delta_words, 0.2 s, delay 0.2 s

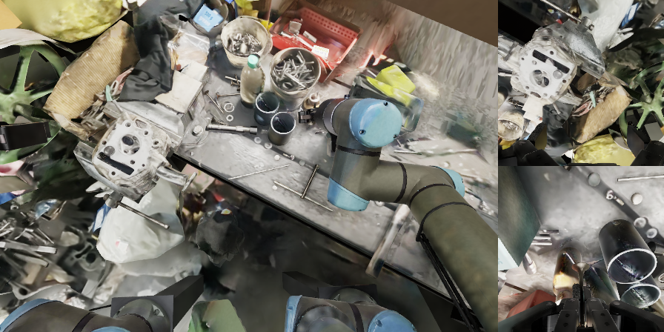R 195 667 345, -8 86 51, -99 0 -16, 5. L -329 389 163, -2 87 49, -100 1 -6, 87. Camera 815, 3 96 28, 100 -3 0

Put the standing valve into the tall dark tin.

R left 15 up 84 away 55 tipnear 22 ccw 9 tipright 5 close 5 L open 1
